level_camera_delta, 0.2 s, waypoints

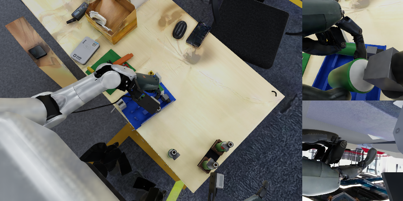R 312 728 -82, 48 82 32, 64 -57 52, 97, tips 24 51 126, -1 198 134, -23 94 76, -48 99 82, -69 120 74. L -4 784 238, 10 86 -50, -88 -16 -46, 33, tips 20 -63 79, 9 -139 139, -18 -102 65, -33 -120 76, -54 -128 64. Camera 901, 0 95 30, 100 0 0

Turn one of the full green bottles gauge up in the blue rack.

L506487488473501486467t500500500i500501500
